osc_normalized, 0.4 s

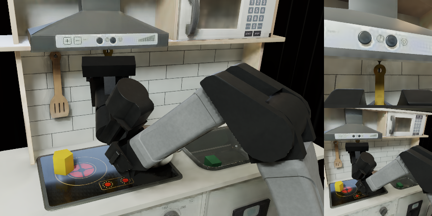R 535 158 170, 88 -23 43, -26 -97 2, 13. Camera -120 346 378, 83 -41 -38, -43 -90 5

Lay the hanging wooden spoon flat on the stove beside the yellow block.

[-0.023, 0.004, -0.010, 0.006, 0.020, -0.001, 1.00]
